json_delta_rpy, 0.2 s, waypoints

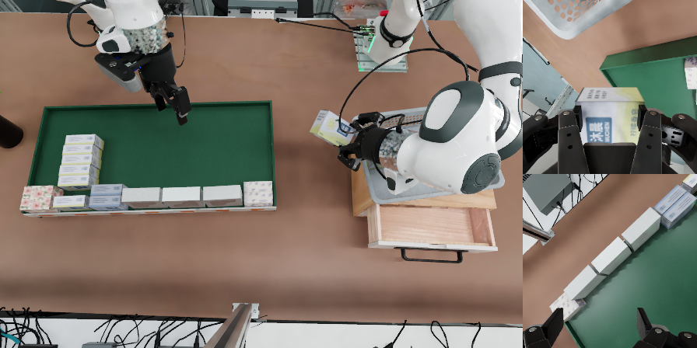R 515 -176 407, 38 3 -93, -60 -75 -27, 81. L 538 243 361, -53 -38 -76, 83 -43 -36, 54. Camera 880 48 1071, -32 -1 -95, -2 100 0

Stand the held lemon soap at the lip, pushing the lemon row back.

{"right": {"position": {"x": -28.9, "y": 52.9, "z": 38.4}, "rotation": {"roll": -3.1, "pitch": -4.9, "yaw": 6.0}}, "left": {"position": {"x": -20.4, "y": -94.3, "z": 10.2}, "rotation": {"roll": -2.5, "pitch": 14.8, "yaw": 17.2}, "grip": 0.16}}
